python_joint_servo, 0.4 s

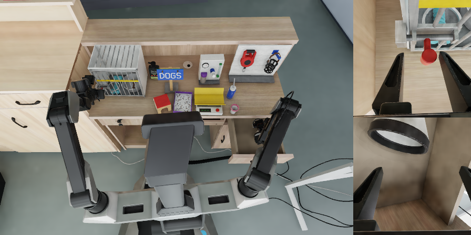R joints -33 152 -28 -70 -9 -43, 248 -546 -51, 28 -45 -85, 6 -87 48, 86. L joints 6 137 -77 -27 -9 9, 553 359 118, 77 -8 -64, -11 -99 0, 40. Camera -109 -16 997, 46 -3 -89, -10 -100 -2
right.servo_j([-0.574, 2.652, -0.483, -1.229, -0.164, -0.750])
right.gripper.move(0.086)
left.servo_j([0.108, 2.394, -1.352, -0.467, -0.165, 0.149])
left.gripper.move(0.040)

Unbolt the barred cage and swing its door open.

left.servo_j([0.096, 2.398, -1.355, -0.461, -0.172, 0.150])
left.gripper.move(0.000)
